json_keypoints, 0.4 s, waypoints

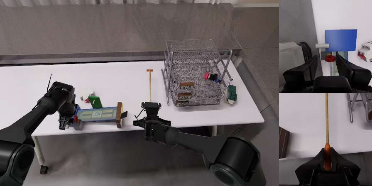R 344 -81 66, 57 -6 -82, -6 -100 3, 15. L 351 287 102, 3 18 -98, 99 -11 1, 45. Camera 7 -2 773, 57 -4 -82, -4 -100 1
{"right": {"points": [275.6, -74.2, 163.9, 345.3, -63.5, 65.2, 343.2, -98.9, 66.2]}, "left": {"points": [346.9, 265.2, 220.1, 382.9, 283.3, 102.5, 318.7, 290.3, 101.7]}}

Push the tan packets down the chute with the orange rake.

{"right": {"points": [267.1, -126.8, 275.3, 339.8, -120.1, 179.6, 344.2, -139.2, 183.7]}, "left": {"points": [309.2, 258.9, 205.0, 354.1, 283.6, 91.8, 306.6, 325.8, 100.4]}}
